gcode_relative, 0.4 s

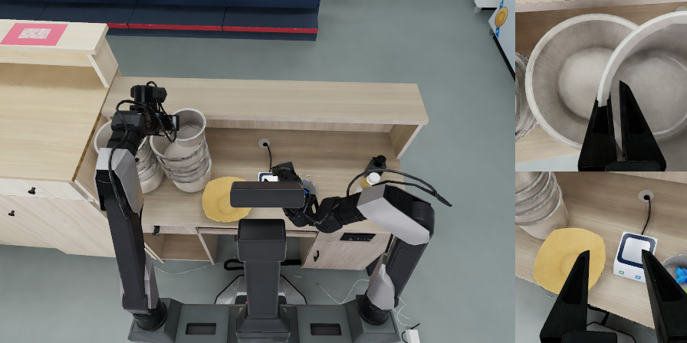R 306 -40 332, 83 32 -45, 31 -94 -10, 39. L 506 282 364, 62 -17 -77, -15 -98 10, 4. Camera -154 16 1130, 52 -1 -85, -2 -100 0

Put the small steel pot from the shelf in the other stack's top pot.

T1 G91 G1 X0.0 Y0.0 Z0.0 A0.0 B0.0 C0.0 S39.9
T2 G91 G1 X9.4 Y17.9 Z-2.6 A0.3 B0.3 C1.2 S0.0
